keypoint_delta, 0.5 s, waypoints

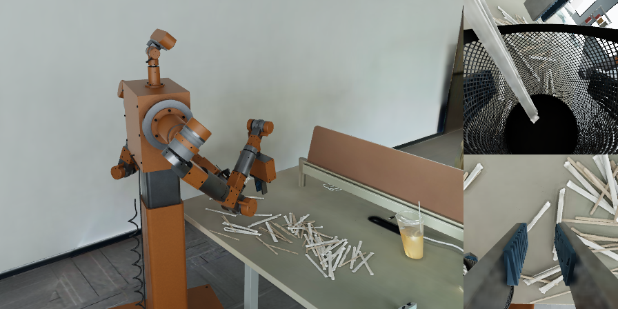R 121 768 1694, 16 98 14, 60 2 -80, 25. L 2 782 1724, 70 41 -59, -25 -63 -73, 88. Base. Camera 895, 0 34 94, 100 0 0

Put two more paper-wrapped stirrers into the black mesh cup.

R549566490464506476465506466 L500500500503509510496492490 B500500500
